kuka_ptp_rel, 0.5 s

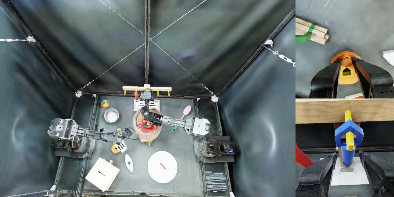R joints -17 26 -11 -63 68 95, 316 -7 212, 87 1 -50, 1 -100 0, 38. L joints 0 1 41 3 45 -46, 2 185 38, 3 -2 -100, -73 -69 -1, 17. Camera -204 -17 1252, 44 0 -90, 3 -100 1

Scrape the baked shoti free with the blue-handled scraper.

R: PTP_REL {A1 0.23, A2 0.10, A3 -0.21, A4 0.06, A5 0.25, A6 0.00}
L: PTP_REL {A1 -0.15, A2 -3.28, A3 -2.39, A4 -0.17, A5 5.81, A6 0.27}
L: GRIP(0.0)
